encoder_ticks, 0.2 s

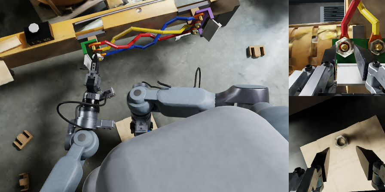R joints -46 70 -40 88 -47 11 -80, 127 25 57, -37 13 -92, 35 94 0, 42. L joints 80 -49 6 -107 65 16 -23, 427 78 344, 90 -45 1, 1 0 -100, 25. Camera 101 23 1206, 16 -6 -98, -35 -94 0
1523,2846,1588,3054,1512,2168,1141,42,2962,1485,2115,831,2785,2225,1788,25

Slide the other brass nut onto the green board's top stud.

1523,2846,1587,3053,1512,2168,1141,42,2938,1477,2112,846,2779,2214,1802,0
